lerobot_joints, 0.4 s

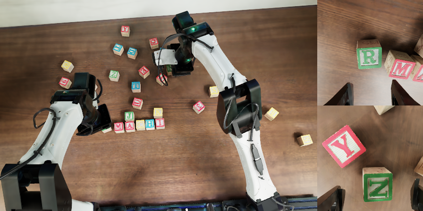R joints 18 148 135 -67 -16 -79, 503 -27 43, 8 32 -94, 98 14 13, 70. L joints -4 94 63 -57 4 -21, 284 219 75, 0 -7 -100, 33 -94 7, 39. Camera 47 15 902, 34 2 -94, -5 -100 -4
{"right_j1.pos": 18.5, "right_j2.pos": 147.6, "right_j3.pos": 135.2, "right_j4.pos": -66.8, "right_j5.pos": -16.1, "right_j6.pos": -78.5, "right_grip.pos": 69, "left_j1.pos": -3.8, "left_j2.pos": 94.0, "left_j3.pos": 62.6, "left_j4.pos": -57.5, "left_j5.pos": 3.6, "left_j6.pos": -21.2, "left_grip.pos": 39}

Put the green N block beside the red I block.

{"right_j1.pos": 18.7, "right_j2.pos": 149.9, "right_j3.pos": 135.1, "right_j4.pos": -64.8, "right_j5.pos": -15.9, "right_j6.pos": -76.9, "right_grip.pos": 70, "left_j1.pos": -3.8, "left_j2.pos": 94.0, "left_j3.pos": 62.6, "left_j4.pos": -57.5, "left_j5.pos": 3.6, "left_j6.pos": -21.2, "left_grip.pos": 37}
